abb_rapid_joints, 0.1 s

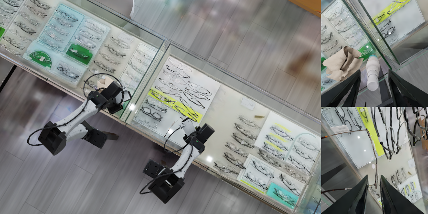R joints -13 81 40 -34 -11 -76, 269 -259 45, 30 12 -95, 87 -44 22, 27. L joints -14 70 42 -50 5 20, 214 158 81, 19 -14 -97, -57 -82 1, 60. Camera 133 -139 1522, 11 6 -99, 48 -88 0
T_ROB_R: MoveAbsJ [-12.9,81.3,40.5,-33.6,-10.6,-76.0], vmax, fine, tool0;
T_ROB_R: g_MoveTo 27.4;
T_ROB_L: MoveAbsJ [-14.4,69.7,42.0,-50.0,5.2,19.6], vmax, fine, tool0;
T_ROB_L: g_MoveTo 59.8;

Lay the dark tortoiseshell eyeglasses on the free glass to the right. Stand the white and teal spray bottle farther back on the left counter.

T_ROB_R: MoveAbsJ [-13.9,82.4,40.0,-30.9,-11.1,-76.4], vmax, fine, tool0;
T_ROB_R: g_MoveTo 26.1;
T_ROB_L: MoveAbsJ [-14.1,71.2,39.6,-45.2,5.3,20.4], vmax, fine, tool0;
T_ROB_L: g_MoveTo 59.4;
